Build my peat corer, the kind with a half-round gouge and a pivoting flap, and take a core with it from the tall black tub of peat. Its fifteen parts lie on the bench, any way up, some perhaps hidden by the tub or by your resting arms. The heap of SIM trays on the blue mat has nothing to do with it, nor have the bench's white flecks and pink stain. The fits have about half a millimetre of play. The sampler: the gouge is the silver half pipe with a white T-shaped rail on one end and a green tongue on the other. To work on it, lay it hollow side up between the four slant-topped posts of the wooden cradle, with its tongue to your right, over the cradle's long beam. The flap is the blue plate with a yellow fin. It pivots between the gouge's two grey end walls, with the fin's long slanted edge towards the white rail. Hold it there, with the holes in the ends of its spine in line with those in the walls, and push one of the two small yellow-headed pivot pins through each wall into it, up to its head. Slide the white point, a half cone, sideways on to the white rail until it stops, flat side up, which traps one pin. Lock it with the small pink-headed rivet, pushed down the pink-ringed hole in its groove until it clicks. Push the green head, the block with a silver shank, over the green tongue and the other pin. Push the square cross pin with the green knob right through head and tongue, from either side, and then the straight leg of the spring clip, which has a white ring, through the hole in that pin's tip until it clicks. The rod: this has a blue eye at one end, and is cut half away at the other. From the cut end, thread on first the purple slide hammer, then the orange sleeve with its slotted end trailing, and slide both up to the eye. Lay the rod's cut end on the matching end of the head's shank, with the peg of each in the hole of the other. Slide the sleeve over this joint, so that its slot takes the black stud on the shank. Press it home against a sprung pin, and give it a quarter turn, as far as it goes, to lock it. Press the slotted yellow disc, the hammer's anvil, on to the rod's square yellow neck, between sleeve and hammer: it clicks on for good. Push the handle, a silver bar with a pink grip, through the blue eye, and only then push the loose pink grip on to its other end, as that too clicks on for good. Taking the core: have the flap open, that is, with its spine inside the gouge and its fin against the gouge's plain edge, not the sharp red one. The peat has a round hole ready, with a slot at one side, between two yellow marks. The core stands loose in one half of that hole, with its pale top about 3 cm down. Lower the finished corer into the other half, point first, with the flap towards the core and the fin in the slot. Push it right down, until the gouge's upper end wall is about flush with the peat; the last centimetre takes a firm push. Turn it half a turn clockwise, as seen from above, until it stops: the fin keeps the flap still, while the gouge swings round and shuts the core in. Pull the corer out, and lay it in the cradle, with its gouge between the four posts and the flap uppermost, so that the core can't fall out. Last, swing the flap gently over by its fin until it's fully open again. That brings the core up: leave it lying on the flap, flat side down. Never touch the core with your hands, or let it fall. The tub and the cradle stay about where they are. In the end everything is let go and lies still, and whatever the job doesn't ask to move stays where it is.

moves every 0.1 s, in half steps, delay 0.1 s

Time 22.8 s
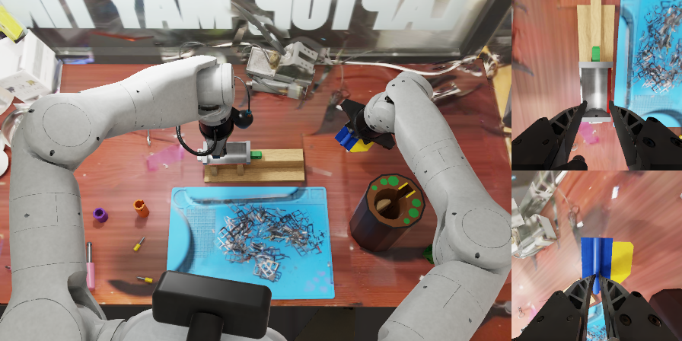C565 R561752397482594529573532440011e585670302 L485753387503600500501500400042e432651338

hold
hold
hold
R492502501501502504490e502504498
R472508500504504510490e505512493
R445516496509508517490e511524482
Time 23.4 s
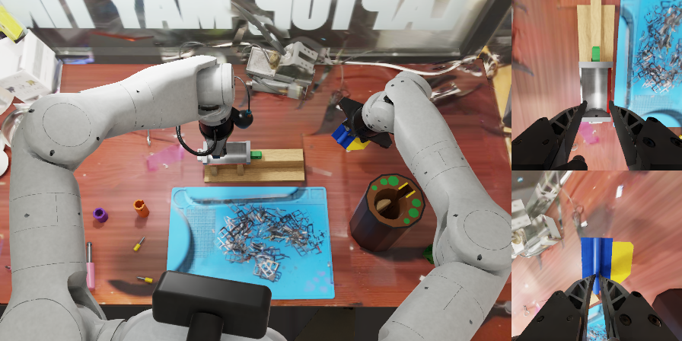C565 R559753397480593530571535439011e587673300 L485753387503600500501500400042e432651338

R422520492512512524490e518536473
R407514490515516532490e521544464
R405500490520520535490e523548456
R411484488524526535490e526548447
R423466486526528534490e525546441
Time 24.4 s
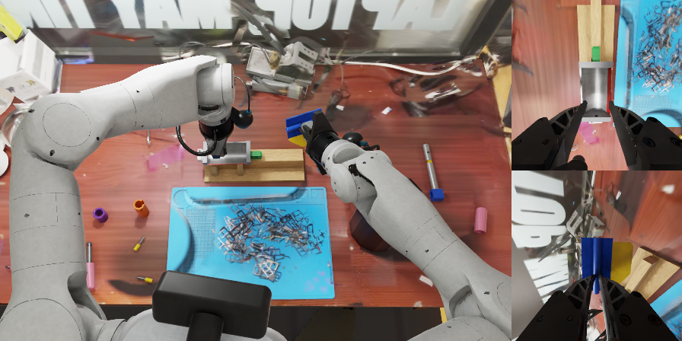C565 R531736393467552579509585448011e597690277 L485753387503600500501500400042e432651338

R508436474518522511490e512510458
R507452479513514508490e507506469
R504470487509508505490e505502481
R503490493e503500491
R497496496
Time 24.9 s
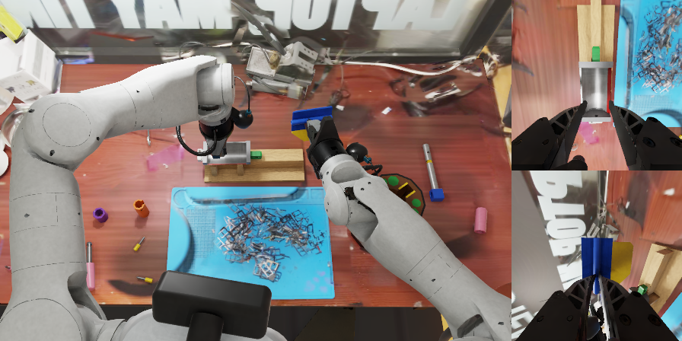C565 R533725389475542587497590456011e599692269 L485753387503600500501500400042e432651338

hold
hold
hold
R484504490501500504490e497508496
R444514464504498512490e488528490
R399520435507498519490e477552479
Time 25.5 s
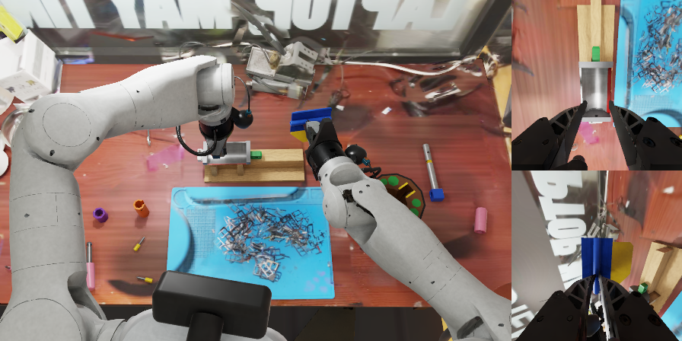C565 R529726387474539588494591459011e598695268 L485753387503600500501500400042e432651338

R383516413506500525490e469562470
R400504414506502527490e470556464
R438496441505502519490e480538473
R471500472501500508490e490516487
R493498493
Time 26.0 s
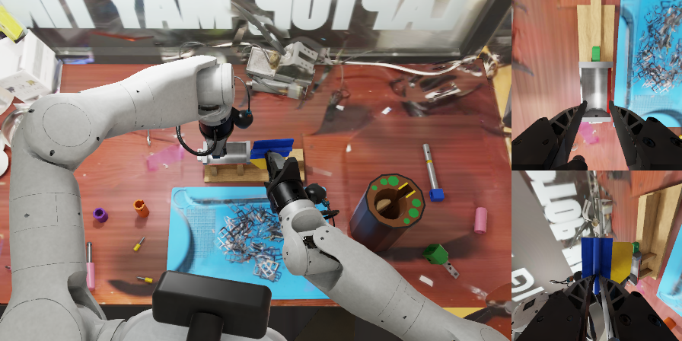C565 R510727371470529591479591464011e593705262 L485753387503600500501500400042e432651338

R496498501
hold
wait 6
L510502484491496483500e479506497
L532494459476488447500e430522491
L540472457468480422500e393534478
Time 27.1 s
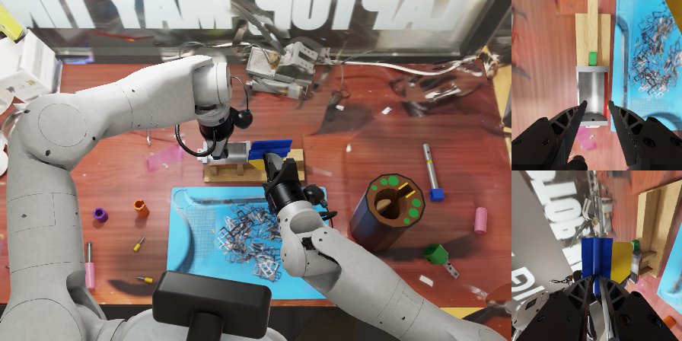C565 R510727371470529591478591464011e592705262 L489753383521598493503492400042e427652337

L521464479478480437500e409530476
L501482496492488473500e455514487
L499496496497496494500
L504498497
hold
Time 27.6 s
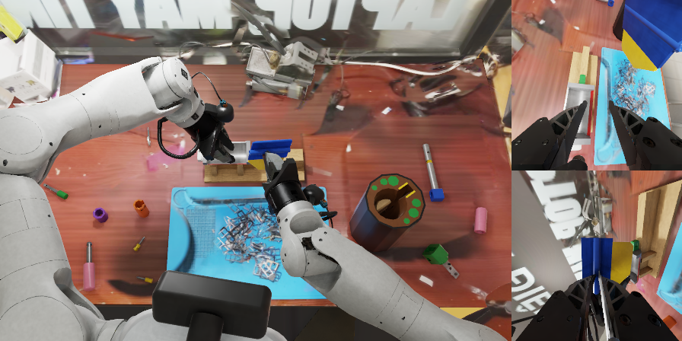C565 R510727371470529591479591464011e592705262 L492748380547587487508480402042e413657334

hold
L511506490499500492500e491510497
L535518466498498474500e472534488
L559526436497494454500e445562474
L567514423494484438500e426582457
L556486433495470432500e416584440
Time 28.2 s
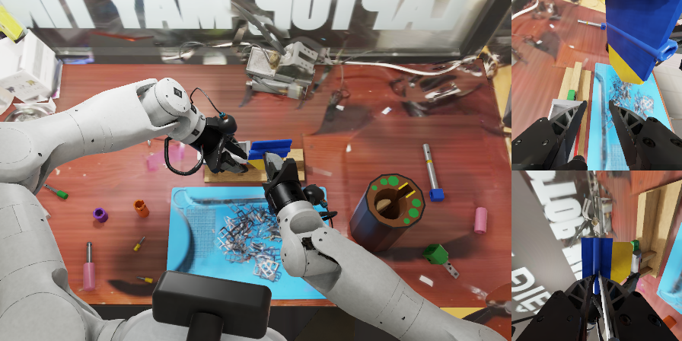C565 R510727371470529591479591464011e592705262 L504749371573568490506479402042e405665329

L532462457496458436500e414572426
L503448477495454444500e424554425
L483452495496458458500e441534434
L477474497496474476500e463518457
L487492496497490492500e485506480
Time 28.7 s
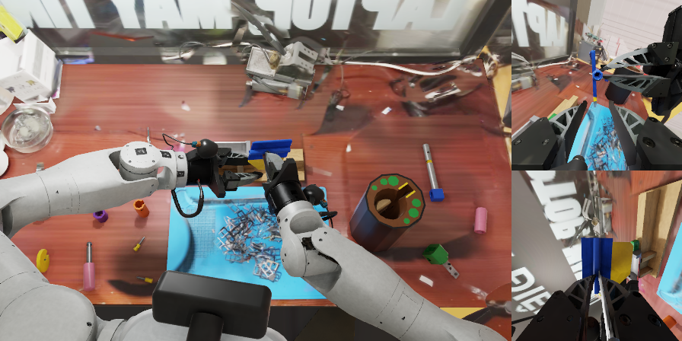C565 R510727371470529591479591464011e592705262 L507737367594530520528471409042e390678315

L496500499
hold
hold
hold
L511504504e507502509
L530512511500498502500e524506523
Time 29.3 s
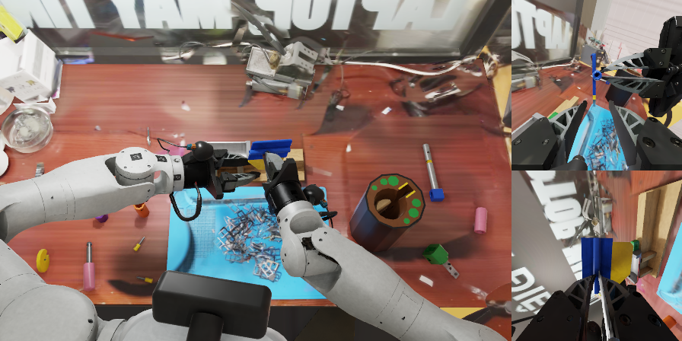C565 R510727371470529591479591464011e592705262 L506738367593530521530470409042e389678314

L538512512e529506528
L525502504e517502516
L508500501
hold
hold
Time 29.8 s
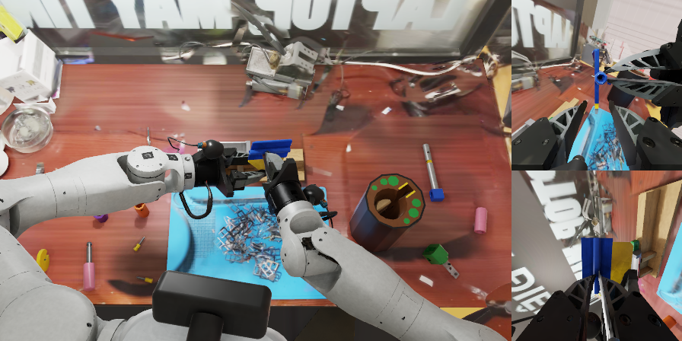C565 R510727371470529591479591464011e592705262 L511739369593530521531470409042e392679317

hold
L502500500502498500460
L502500500502498500460
L501500496500502500473
L500500498500500500492
hold
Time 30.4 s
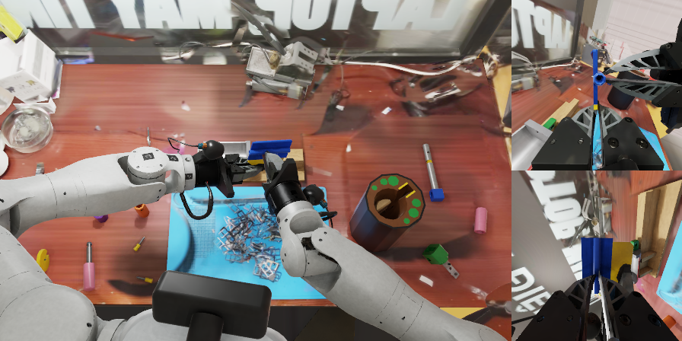C565 R510727371470529591479591463011e592705262 L511739369593530522531471409004e392679317

hold
hold
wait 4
R502500500500500500514
R502500500500500500512
R502500500498500500508
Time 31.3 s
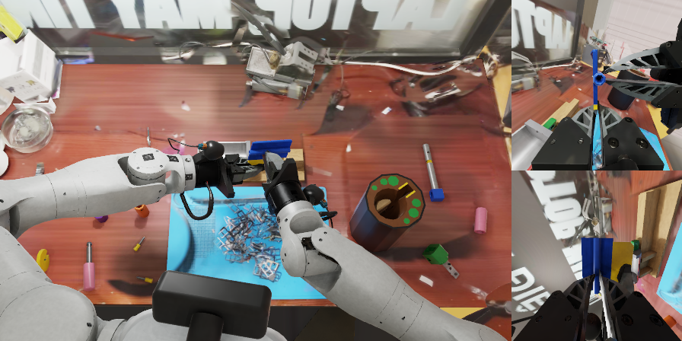C565 R510727371470529591478591464022e592705262 L511739368593530522531471410004e392679317

hold
hold
hold
R505488481
R511476464
R512470458500500500523
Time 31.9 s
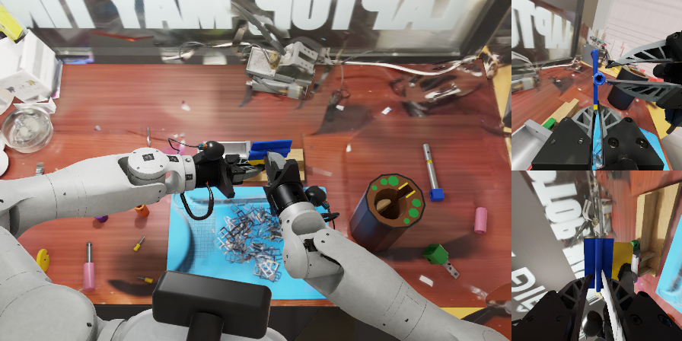C565 R511725369470530591479590463022e594704261 L511739368593530522531471410004e392679317

R512470458500500500523
R506482475500500500512
R501494492
hold
hold
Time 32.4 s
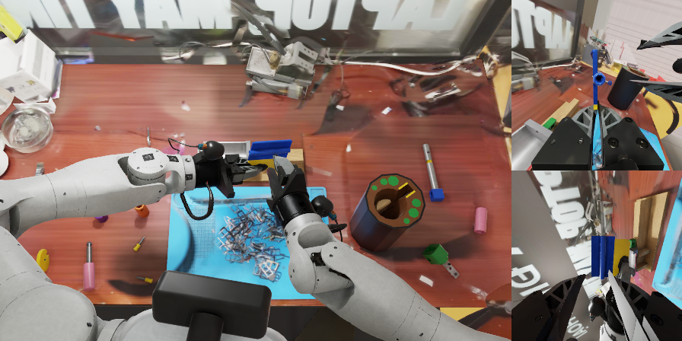C565 R513720362470530591479590463044e597699257 L511739368593530522531471410004e392679317

L491514505492502503497e502500502
L466544515471502511497e507498507
L444558529449500512497e512498512
L435542535440498505497e514496514
L443512535445496496497e514496514
L466494526465496493497e510498511
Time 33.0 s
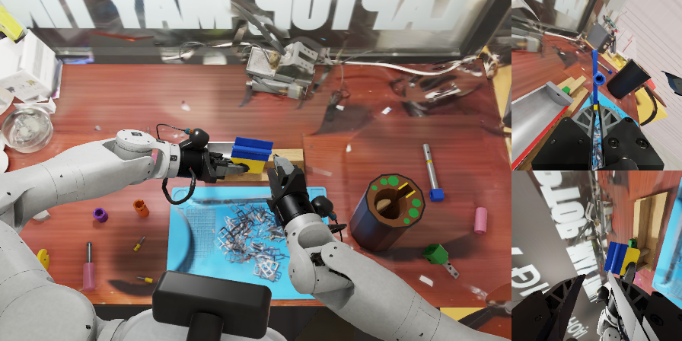C565 R513720362470530591479590463044e597699257 L499749372591541507532440427004e394679319

L488494514487498496497e505498505
hold
hold
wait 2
L499506494492500499497e502502502
L493522483471498496497e511512504
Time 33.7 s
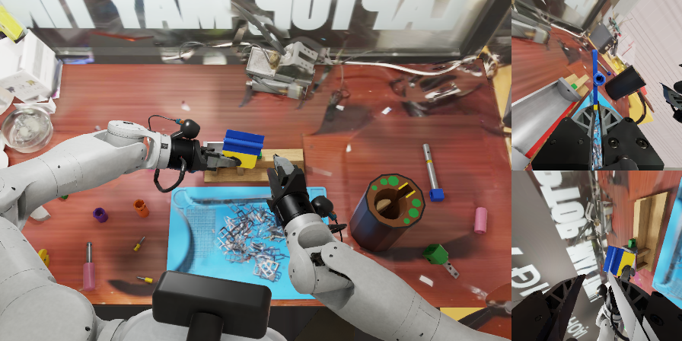C565 R513720362470530591479590463044e597699257 L496748375592539503531430435004e396680320

L487536472448496490497e522526509
L483538470430492481497e532538511
L481526483425488473497e538544510
L480510503428482469497e539546506
L479498521438480467497e537544504
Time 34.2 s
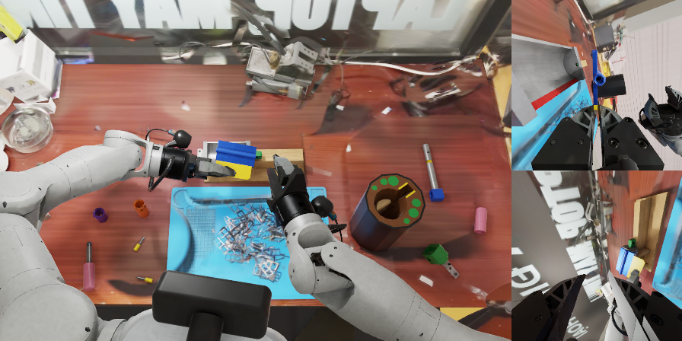C565 R513720362470530591479590463044e597699257 L492751371599516494515402490004e402686322

L478494528453482471497e533536501
L485498523471486482497e520524499
L495504507489494494497e508510499
hold
hold
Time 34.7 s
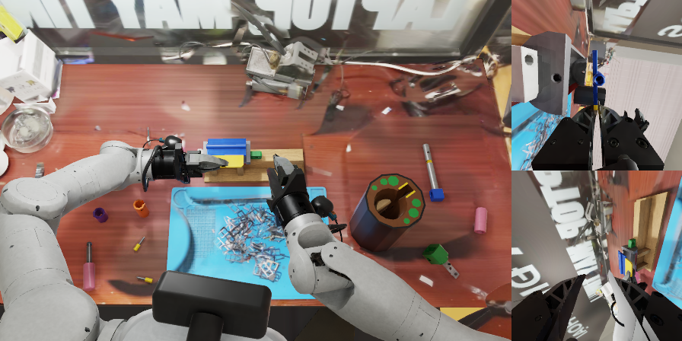C565 R513720362470530591479590463044e597699257 L489750375600501501500401514004e407692322

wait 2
L500504500
L500506500
L500508498
L500508498
L500508498
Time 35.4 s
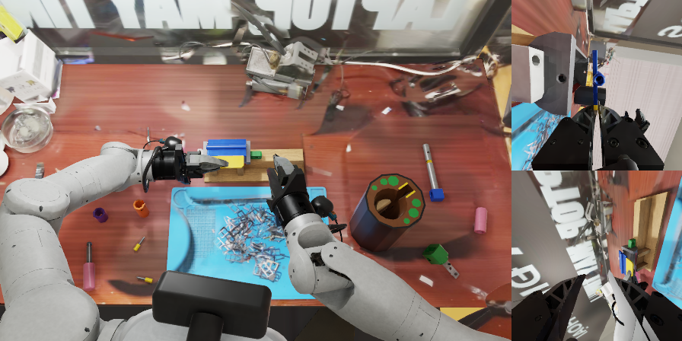C565 R513720362470530591479590463044e597699257 L489751375600500502500401514004e408693322

L500508498
L500508498
L500506498
L500506498
L500508498502500500497
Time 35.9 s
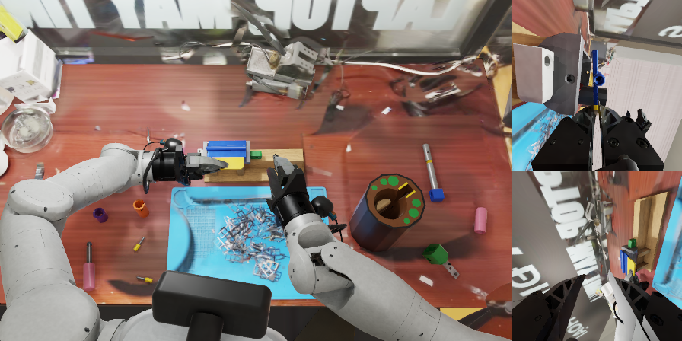C565 R513720362470530591479590463044e597699257 L489753375600500502500401514004e409694322

L500510498
L500508498
L500506498
L500508498
L500510498
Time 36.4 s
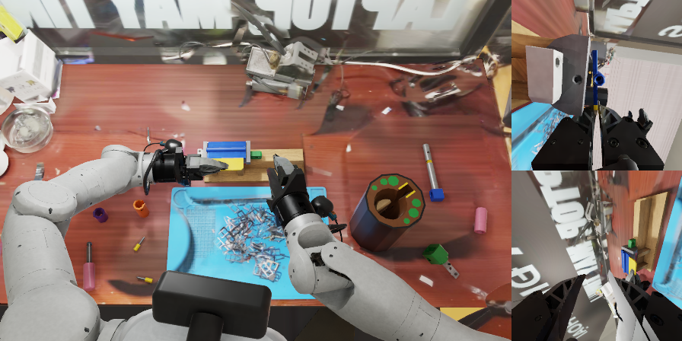C565 R513720362470530591479590463044e597699257 L489754375600500502500401513004e410695322

L502506498
L502506498
L500506500
L500508498
L500508498
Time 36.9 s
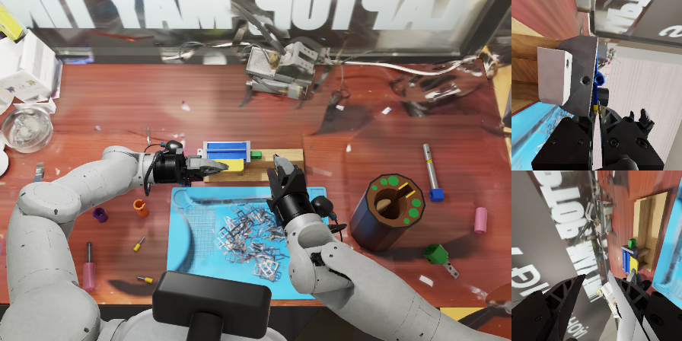C565 R513720362470530591479590463044e597699257 L489755375600500502500401513004e412697322

L500510498
L500510498
L500510498
L500510498
L500508498
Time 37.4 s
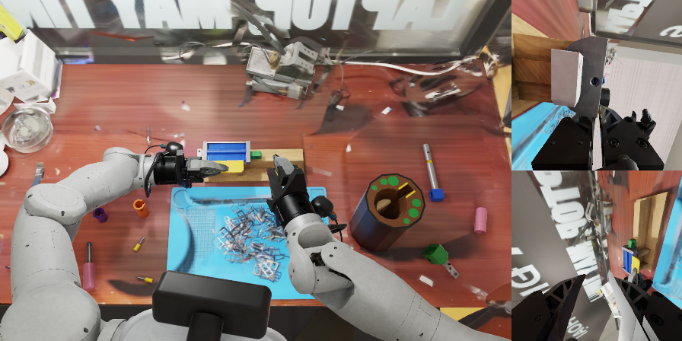C565 R513720362470530591479590463044e597699257 L489757375600500502500401513004e414698322

L500506498
hold
hold
hold
R492498499502498500500e498502500
R470494501506490501500e495506509
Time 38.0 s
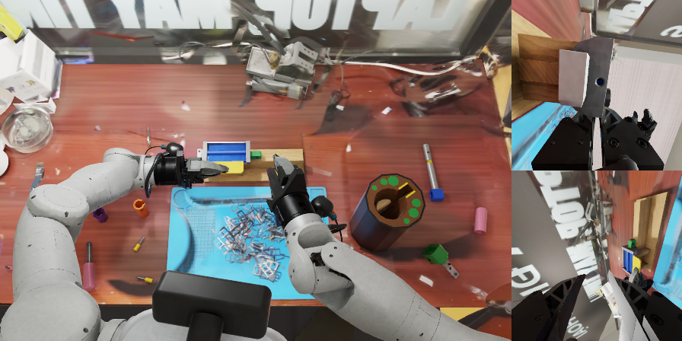C565 R512720362470529591479591464044e596700258 L489758375600500502500401513004e415699322

R437490498510478500500e489512518
R408484494514468496500e483518531
R380482482517458493500e476522542
R357480468523450490500e472522551
R342486450526444486500e465520560
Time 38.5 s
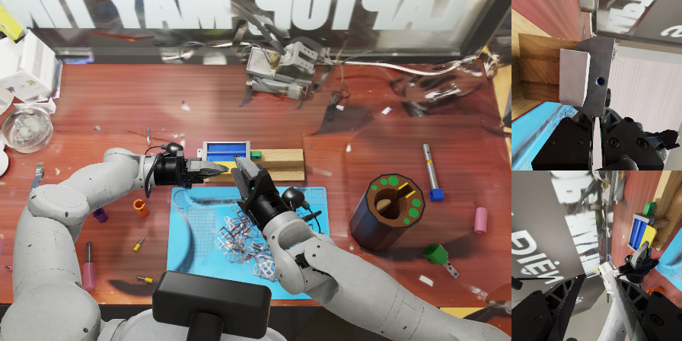C565 R485715358442518579493596473044e591704266 L489758375600500502500401513004e415699322

R333496427529436479500e460516569
R333512403532430473500e455510574
R344532385537426464500e452504578
R363558374542426457500e448496581
R391584371545426450500e444488584
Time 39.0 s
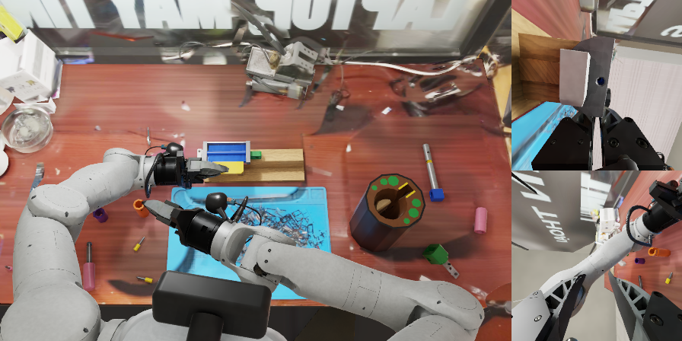C565 R443720331409521535527595513044e580706284 L489758375600500502500401513004e415699322

R424608376548428444500e442480580
R458622397554432441500e441472576
R490632423555438439500e442468570
R517632455556444441500e443464562
R536620484554450443500e448462555
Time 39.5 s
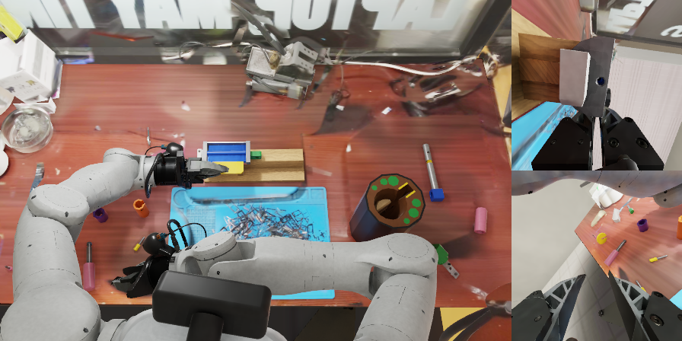C565 R434750305422562500542552574044e565700302 L489758375600500502500401513004e415699322

R548604511553458447500e453464546
R549582527547464454500e457466537
R546562535541472461500e466472528
R536542535530480471500e475478520
R522524523518490483500e486486512
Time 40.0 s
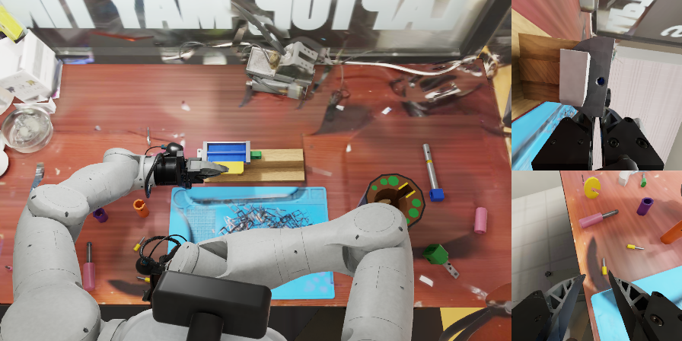C565 R444770311449586510526504597044e555694311 L489758375600500502500401513004e415699322

R510510513507496493500e495494505
R507504503
R505502503
R503502504
R503502504
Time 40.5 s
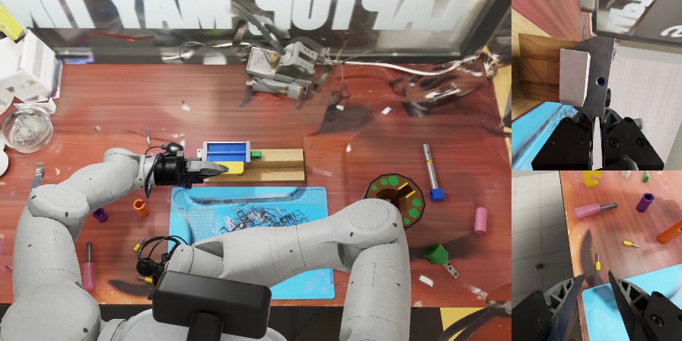C565 R446771312452587512524500597044e553693312 L489758375600500502500401513004e415699322

R503502504
R503502504
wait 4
R490518504e490508498
R473550508e467520497
R468560503e461524496
R484534499e479514497
R496510499
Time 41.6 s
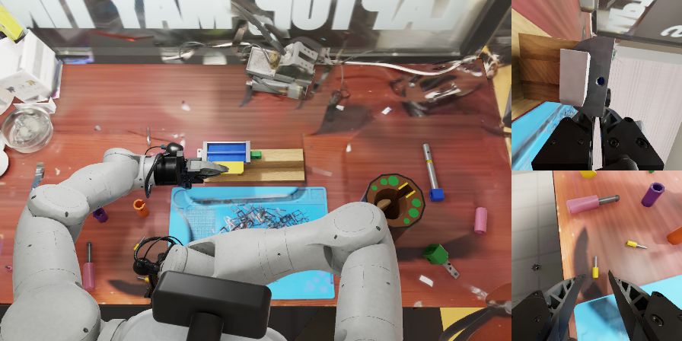C565 R442779314452587512524500597044e549695312 L489758375600500502500401513004e415699322

R495500497
R495500497
R495500497
R497500496
R497500496
hold
R500500498500498502460
R500500498500498502460
R502500502500500500472
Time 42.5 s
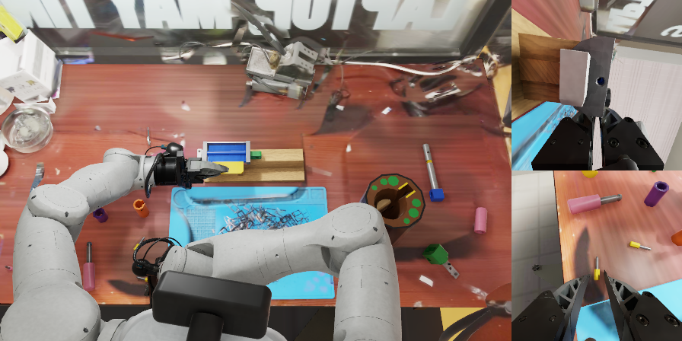C565 R441780313451587512524500597009e548695312 L489758375600500502500401513004e415699322

R502498502500500500492
R500498502500500500493
R500498502500500500493
R500500500500500500493
R500454500
R500410500
R494430503
R496478503e501484508
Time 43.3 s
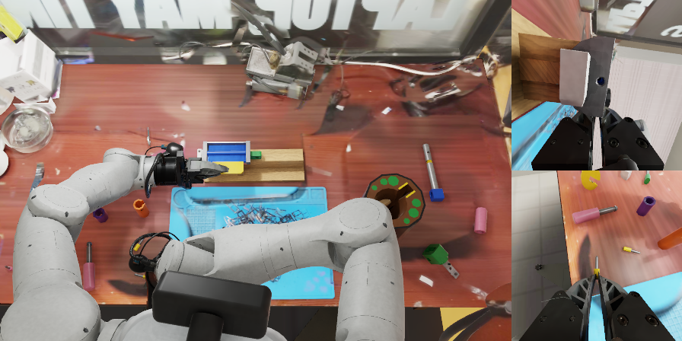C565 R441768314451587512524500597008e550692313 L489758375600500502500401513004e415699322

Re497490507
hold
hold
hold
R505502503e502496502
R519510519498502498493e511486504
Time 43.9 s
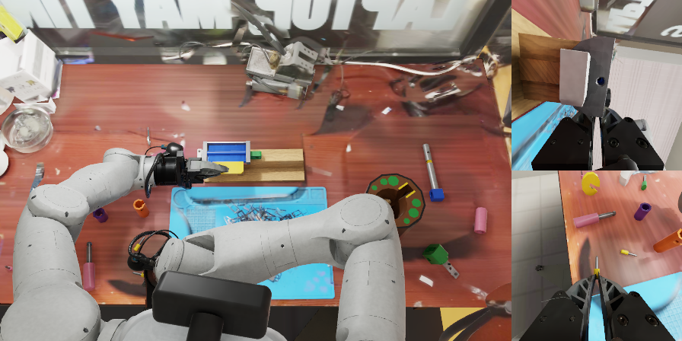C565 R441768313451587511523501597008e551689314 L489758375600500502500401513004e415699322

R543520544497504496493e526472508
R566526571497506496493e538456508
R585522590495508497493e546444509
R602514608495510497493e552432506
R616500620498510498493e555426502
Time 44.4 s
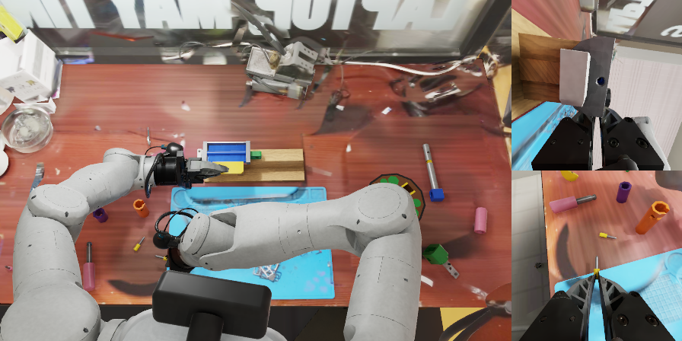C565 R455773327452588508527506596008e558681315 L489758375600500502500401513004e415699322

R627484626500508498493e556420495
R633466625500508500493e557418487
R634448617503508504493e556420481
R634436607503506504493e553424476
R627430587503504504493e546432473
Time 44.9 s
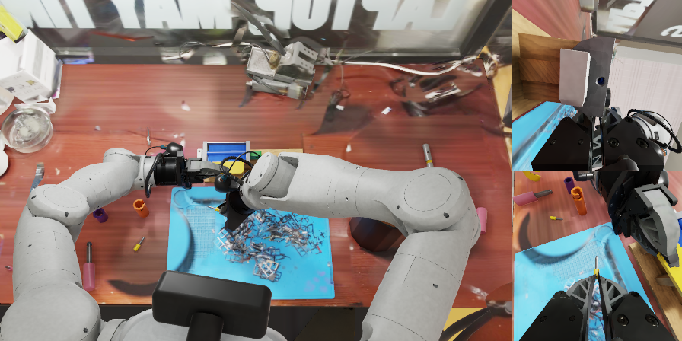C565 R486765355451586508532509594008e572662313 L489758375600500502500401513004e415699322

R613430574505502503493e540442471
R595438552505502503493e532452473
R573448537e523464478
R546468519e514480486
R518486511e505492495
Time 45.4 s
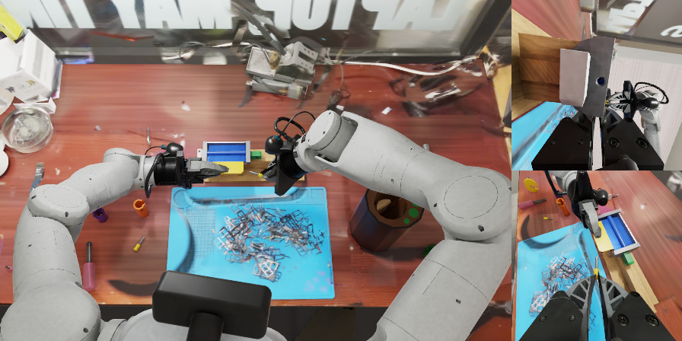C565 R509750368448585511532508594008e580650307 L489758375600500502500401513004e415699322

R505498503
hold
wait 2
R503502504500498502493e496502503
R504510516500496502493e487506510
R507520529500494500493e473514522
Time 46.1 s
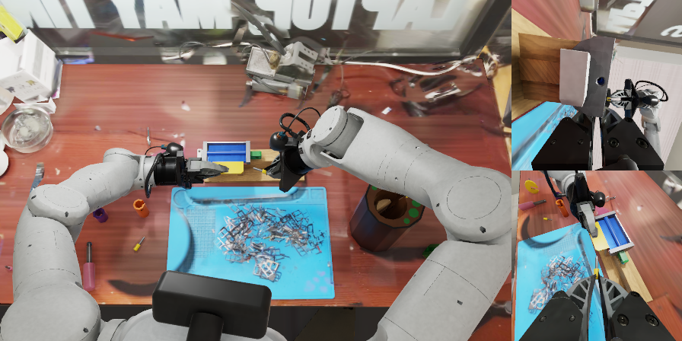C565 R510750370447584510531508595008e579650308 L489758375600500502500401513004e415699322

R508528539502490498493e462522530
R509532545504486497493e453528534
R507532547504482497493e447532535
R507530545505478495493e442534533
R505524544507478495493e442534527
